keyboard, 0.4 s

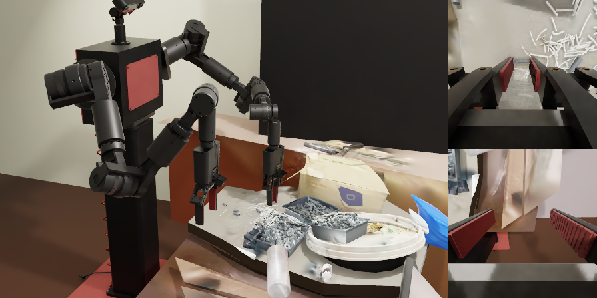R -50 695 1338, -2 100 2, -35 1 -94, 86. L 188 897 1871, 0 100 0, -61 0 -79, 27. Camera 912, 0 34 94, 100 0 0

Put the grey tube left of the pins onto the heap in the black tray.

L> d18 r47 s17 x6
